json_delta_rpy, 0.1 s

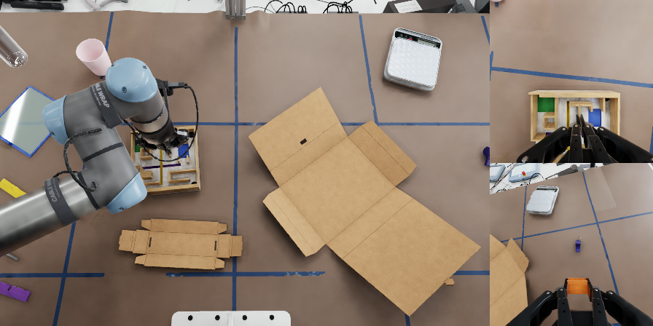R 375 -669 160, 28 5 -96, -15 -98 -9, 40. L 512 169 27, 1 0 -100, 10 -100 0, 5. Camera 189 -20 792, 35 -1 -94, -1 -100 1

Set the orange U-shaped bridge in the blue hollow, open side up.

{"right": {"position": {"x": 2.3, "y": 28.7, "z": -0.3}, "rotation": {"roll": 1.1, "pitch": -1.3, "yaw": 2.9}, "grip": 0.01}, "left": {"position": {"x": -4.8, "y": -4.0, "z": -0.1}, "rotation": {"roll": 0.0, "pitch": 0.0, "yaw": -2.9}, "grip": 0.00}}
